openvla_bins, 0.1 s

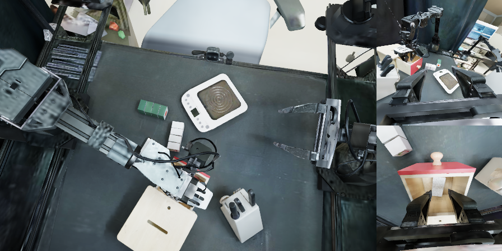R -19 180 655, 1 29 96, 87 47 -15, 43. L 212 5 541, -98 -15 13, 14 -99 -6, 65. Camera 745, 0 -30 -96

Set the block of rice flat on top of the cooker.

128 128 129 128 128 128 164 128 128 128 128 128 128 253
